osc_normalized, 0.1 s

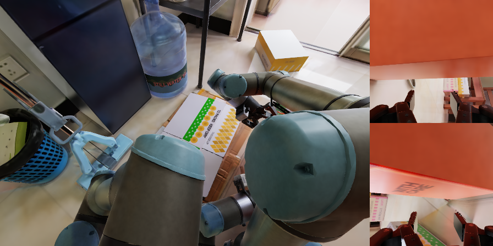R 438 -317 156, -38 -78 -50, 0 54 -84, 57. L 191 -317 154, 37 -89 -26, 0 -28 96, 56. Camera 65 -7 761, 53 7 -85, 6 -100 -4

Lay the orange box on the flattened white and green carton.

[-0.040, -0.003, -0.004, 0.000, 0.000, 0.000, -0.28, 0.037, 0.002, -0.003, 0.000, 0.000, 0.000, -0.28]
